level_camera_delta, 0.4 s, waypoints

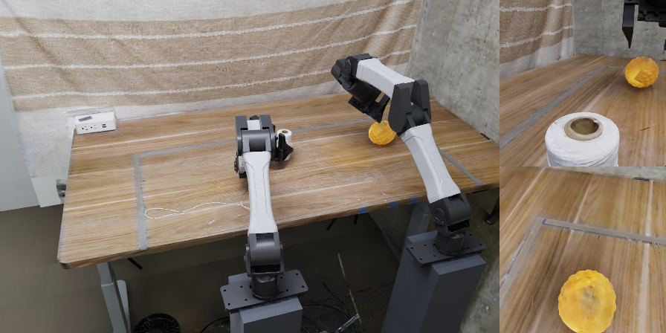R 412 708 1336, 66 62 42, 51 3 -86, 74. L 119 796 1272, 74 0 67, 67 1 -74, 47. Camera 832, 0 57 82, 100 0 0

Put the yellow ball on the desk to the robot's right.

R504509494496501496500 L500500500500500500493
